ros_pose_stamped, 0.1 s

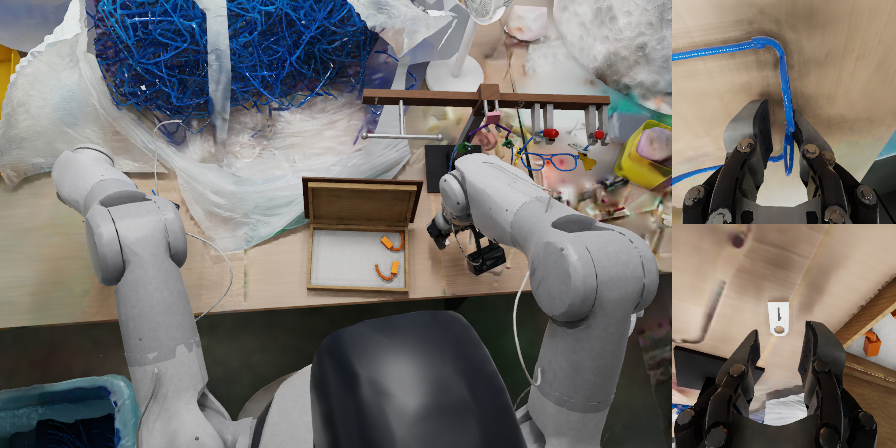R 422 -169 48, -2 1 -100, -45 89 2, 36. L 390 495 18, -21 -2 -98, -98 -2 21, 17. Camera 45 54 1144, 34 0 -94, 2 -100 0
right_pose: {position: {x: 0.4218, y: -0.1691, z: 0.0483}, orientation: {x: 0.232, y: -0.973, z: -0.006, w: 0.009}}
right_gripper: {position: 0.0362}
left_pose: {position: {x: 0.3898, y: 0.4950, z: 0.0180}, orientation: {x: 0.712, y: -0.694, z: -0.070, w: 0.080}}
left_gripper: {position: 0.0166}

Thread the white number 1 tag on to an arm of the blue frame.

right_pose: {position: {x: 0.4215, y: -0.1683, z: 0.0345}, orientation: {x: 0.224, y: -0.975, z: -0.006, w: 0.009}}
right_gripper: {position: 0.0364}
left_pose: {position: {x: 0.3900, y: 0.4950, z: 0.0180}, orientation: {x: 0.712, y: -0.695, z: -0.069, w: 0.080}}
left_gripper: {position: 0.0000}
